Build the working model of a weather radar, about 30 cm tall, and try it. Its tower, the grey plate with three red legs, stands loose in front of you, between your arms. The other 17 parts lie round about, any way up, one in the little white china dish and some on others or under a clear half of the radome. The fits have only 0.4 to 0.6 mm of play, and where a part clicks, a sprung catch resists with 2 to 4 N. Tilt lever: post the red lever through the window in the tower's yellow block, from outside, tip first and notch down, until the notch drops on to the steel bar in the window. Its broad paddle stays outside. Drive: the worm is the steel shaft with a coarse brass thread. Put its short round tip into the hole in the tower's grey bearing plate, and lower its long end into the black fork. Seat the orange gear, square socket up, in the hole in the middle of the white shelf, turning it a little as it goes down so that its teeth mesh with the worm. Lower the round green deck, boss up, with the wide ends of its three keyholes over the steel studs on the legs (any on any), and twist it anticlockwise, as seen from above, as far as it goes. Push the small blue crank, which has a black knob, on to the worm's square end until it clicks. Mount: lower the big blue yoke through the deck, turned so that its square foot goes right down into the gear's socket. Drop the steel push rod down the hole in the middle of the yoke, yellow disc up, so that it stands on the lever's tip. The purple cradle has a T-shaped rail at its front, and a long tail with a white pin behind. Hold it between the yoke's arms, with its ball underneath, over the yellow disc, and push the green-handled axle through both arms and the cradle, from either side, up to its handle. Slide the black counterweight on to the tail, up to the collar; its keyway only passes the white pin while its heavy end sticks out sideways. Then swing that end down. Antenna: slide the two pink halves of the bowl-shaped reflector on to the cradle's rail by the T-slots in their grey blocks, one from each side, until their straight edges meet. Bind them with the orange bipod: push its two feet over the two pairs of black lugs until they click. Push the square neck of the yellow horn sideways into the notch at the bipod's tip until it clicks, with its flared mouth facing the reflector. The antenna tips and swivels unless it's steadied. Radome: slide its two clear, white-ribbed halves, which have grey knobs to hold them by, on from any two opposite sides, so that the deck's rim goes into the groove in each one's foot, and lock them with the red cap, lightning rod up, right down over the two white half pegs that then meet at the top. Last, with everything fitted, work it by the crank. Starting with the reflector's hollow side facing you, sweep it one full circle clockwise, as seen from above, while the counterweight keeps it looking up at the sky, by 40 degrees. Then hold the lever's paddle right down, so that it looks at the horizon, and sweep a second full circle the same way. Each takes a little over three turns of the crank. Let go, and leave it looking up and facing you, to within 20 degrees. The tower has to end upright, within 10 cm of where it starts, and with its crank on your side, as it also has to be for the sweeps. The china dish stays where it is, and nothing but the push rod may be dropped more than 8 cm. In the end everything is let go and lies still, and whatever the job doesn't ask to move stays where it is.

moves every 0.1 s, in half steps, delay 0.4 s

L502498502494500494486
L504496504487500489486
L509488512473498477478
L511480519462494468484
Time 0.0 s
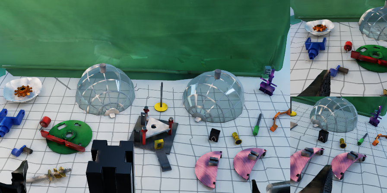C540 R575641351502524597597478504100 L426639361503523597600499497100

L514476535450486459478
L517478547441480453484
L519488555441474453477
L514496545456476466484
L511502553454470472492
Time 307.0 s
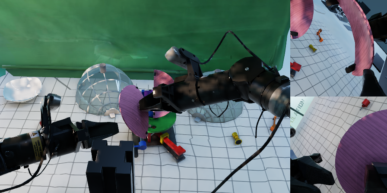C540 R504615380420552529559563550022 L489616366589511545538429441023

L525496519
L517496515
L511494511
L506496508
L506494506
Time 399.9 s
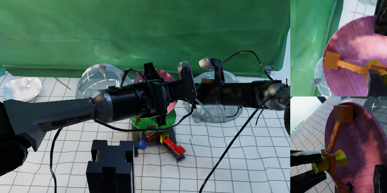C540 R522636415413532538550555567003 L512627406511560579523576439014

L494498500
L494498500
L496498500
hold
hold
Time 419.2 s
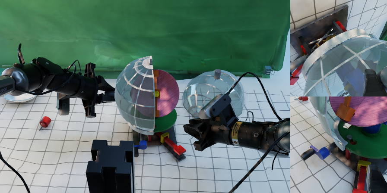C540 R532648397431542559566500576017 L481643421562564544494448585020

L512502499
L512502499
L512502499
L508502498
L506502498
L504502498
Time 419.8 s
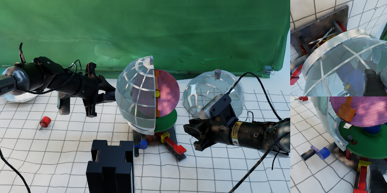C540 R532648397431542559566500576017 L482643421562565544493448585020

L504502498
L504500498
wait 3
L498504498
L494504500500498498490
L492506500
L490508501502500496490
L488508501
L488510501
L492508498502500498490
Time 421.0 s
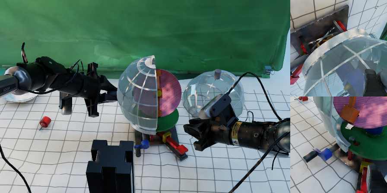C540 R532648397431542559566500576017 L483643421562564544493448585020

L496508496
L498506498
L498506498
L500504500500500504490
hold
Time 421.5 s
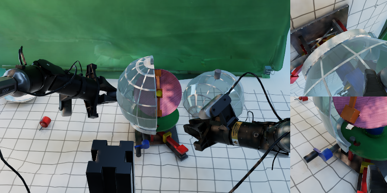C540 R532648397431542559566500576017 L482643421564562545492448585020

L498504502498500502490
L494504502
L492506504496500502490
L490506507494498500490
L490506507494498500490
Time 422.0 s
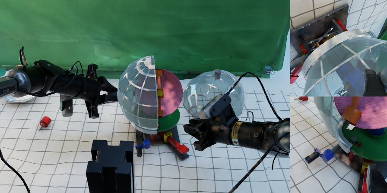C540 R532648397431542559566500576017 L483643421564562545492447585020

L488506507494498498490
L490506505
L492504502
L494504500498498500490
L494504498500498502490
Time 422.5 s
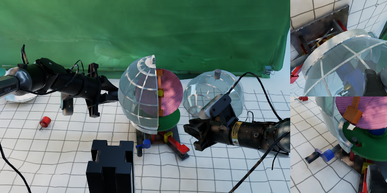C540 R532648397431542559566500576017 L483643422564563544492449585020

L496502498
L498502498
L502500496500498504490
L502498498
L502496500
L492496502502500506490
L492496504502500506490
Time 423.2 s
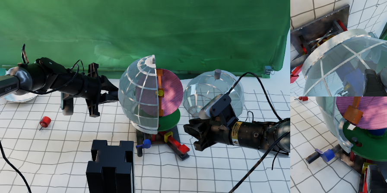C540 R532648397431542559566500576017 L484643422564563543492449586020

L492496504
L492496502
L492498502
L492498502
L492498502
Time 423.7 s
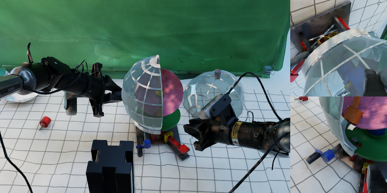C540 R532648397431542559566500576017 L486643422563564544492450586020

L492498502
L492498502
L492498502
L492498502
L492498502
L492498502
L494498502
L494498502
L496498500
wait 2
L498500500500500502516
L498500500500500502516
L498500500500500500513
L498514498
L498520496
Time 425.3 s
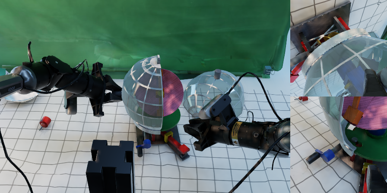C540 R532648397431542559566500576017 L486643422562565544493449586022

L500518496
L500518498
L494512494
L488506493
L477488485
L471470480
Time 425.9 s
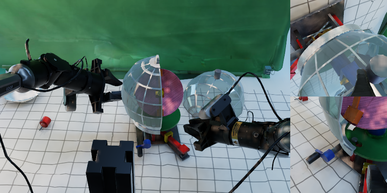C540 R532648397431542559566500576017 L486640422563564545493447585035

L464456472
L460452468
L466462472
L473472475
L485484485
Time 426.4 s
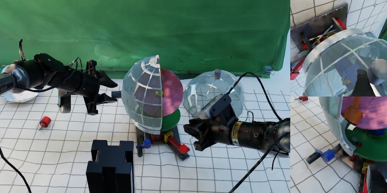C540 R532648397431542559566500576017 L481638420563564544492449585035

L493492490
L498496494
L498496496
L498496496
L498496498
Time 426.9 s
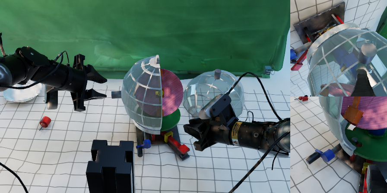C540 R532648397431542559566500576017 L476633416563564544493448585035

hold
hold
hold
R513492509502506498500
R525486519506510496500
R548474541512522493500
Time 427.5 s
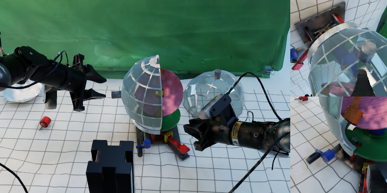C540 R532648397431542559566500576017 L476632416563564544493448585035

R567466560518530491500
R589458585521542487509
R602454601523548483509
R610454610519554481511
R614460614513558483507
R618478610503560484511
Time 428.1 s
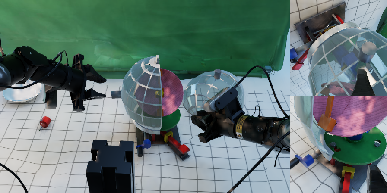C540 R539643404440540569573493568019 L476632416563564544493448585035

R620492602495562486508
R605508586482556493506
R588522573472550500500
R547536558461536512500
R510546545455522520500
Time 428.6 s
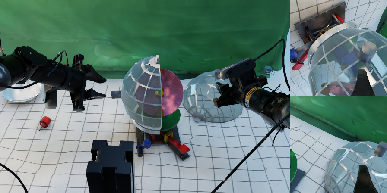C540 R563632429481535592592475529039 L476632416563564544493448585035

R470544532457502528500
R439536525464488532500
R435524518475482527500
R445516511483484521500
R464512504491490511500
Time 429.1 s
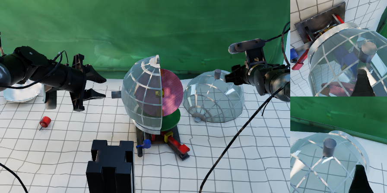C540 R574636442501555583599485509041 L476632416563564544493448585035

R480512501494494506500
R492512502
R494512502
R494510502
R496510500
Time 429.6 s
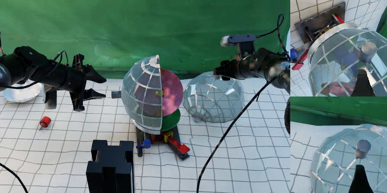C540 R565638444487563576599500517041 L476632416563564544493448585035

R496508500
R498506500
hold
hold
hold
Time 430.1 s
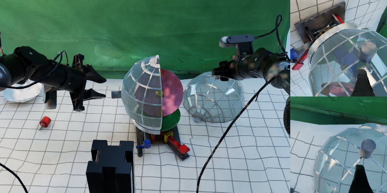C540 R564639445485564576598501518041 L476632416563564544493448585035

hold
R498506506
R499512510
R497520520
R498524530
R496526540
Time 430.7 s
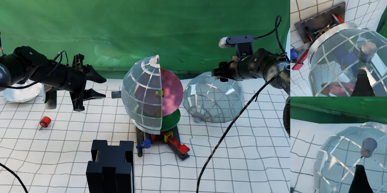C540 R564640445485564575598501519041 L476632416563564544493448585035

R494530544
R494528544502502498500
R496526542
R500516534
R499512526
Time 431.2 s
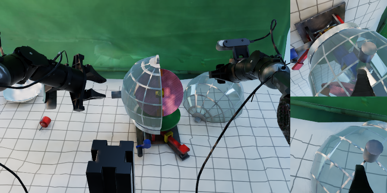C540 R563646450484565574598502519041 L476632416563564544493448585035

R501506520
R503502516
R503498510
R504496506
R504494504
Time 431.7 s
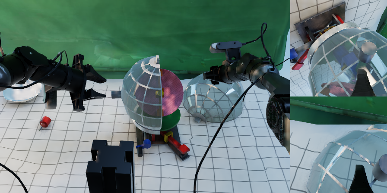C540 R561651456484566574598502520041 L476632416563564544493448585035

R504494504
R504496504
R504496504
R502496504
R502496502
hold
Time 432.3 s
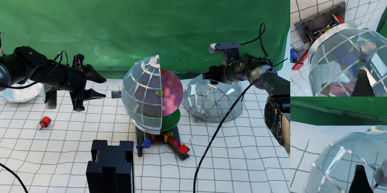C540 R561652457485566574598501519041 L476632416563564544493448585035

hold
hold
R500500500500500500460
R500500500500500500460
R500500500500500500474
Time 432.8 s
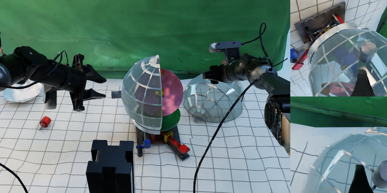C540 R561651457485565575598501519041 L476632416563564544493448585035

R500500500500500500481
R500500500500500500481
R500500500500500500481
hold
hold
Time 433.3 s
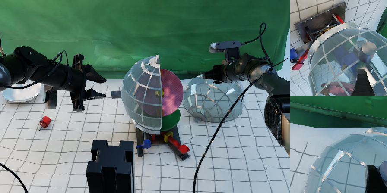C540 R561651458485565575598501519021 L476632416563564544493448585035

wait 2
R500492500
R500484500
R502462496
R504440492
R509408473
R514374459
R523360441504506506490
R530364426503510510490
R536404422493518524490
R538442422486524535490
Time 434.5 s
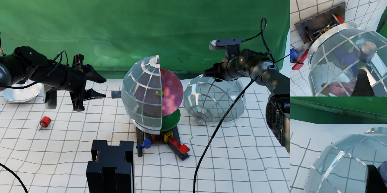C540 R561645454485568572598501520021 L476632416563564544493448585035

R538478432477534551490
R535496438471540564490
R531500442470544572490
R525496445470546574490
R519488447470546576490
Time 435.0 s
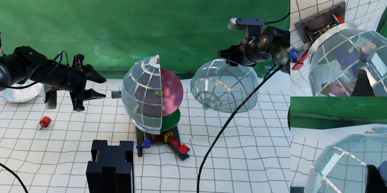C540 R568627440483569570598517506021 L476632416563564544493448585035

R513482447472544578490
R509474447472544580490
R505468450472542580490
R501460452472540580490
R498456454472538582490
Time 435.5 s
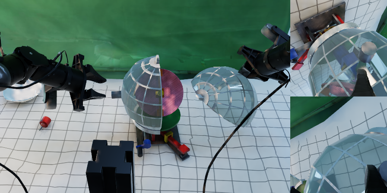C540 R574630431472574561579554471021 L476632416563564544493448585035

R484468469476528575490
R471482484478520569490
R446512507483504555490
R429542526486494545490
R415564529490486533490
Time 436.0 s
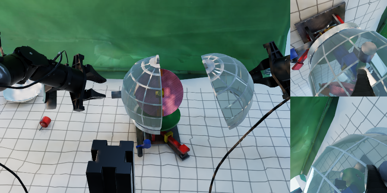C540 R577627422454567558530574440021 L476632416563564544493448585035

R405568525493484524490
R417550515497488516490
R432532508501494512490
R452512503502498508490
R468500500502500508490
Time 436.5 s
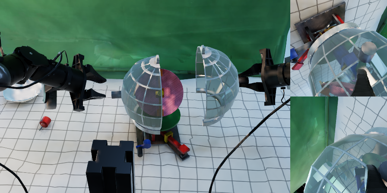C540 R567635426438558553506571430021 L476632416563564544493448585035

R480492499502500508490
R486488499502498508490
R490486499502498506490
R490486497500498506490
R490488497500498506490
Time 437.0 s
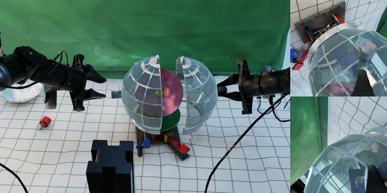C540 R556643427434556550507570429021 L476632416563564544493448585035

R492486498500498508490
R492488498500498506490
R492488496
R494492496
R496494498
R498494498
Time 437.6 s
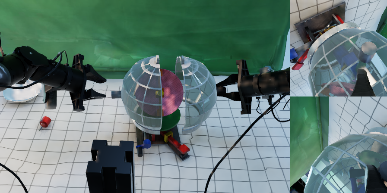C540 R556643427434555550506571430021 L476632416563564544493448585035

R498496500
hold
hold
hold
hold
